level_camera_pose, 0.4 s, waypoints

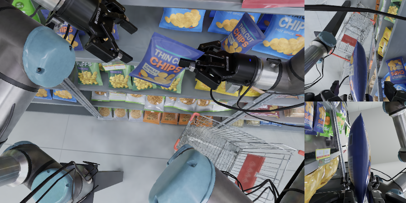R 78 459 258, -98 -10 16, -15 -17 -98, 24. L -49 434 278, 68 72 -15, 10 12 99, 81. Camera 840, 0 95 31, 100 0 0
R519615315402490516485483402024 L488609320568572485510512599081

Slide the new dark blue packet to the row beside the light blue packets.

R519615315402490516485483402000 L487607320568572486509511599081
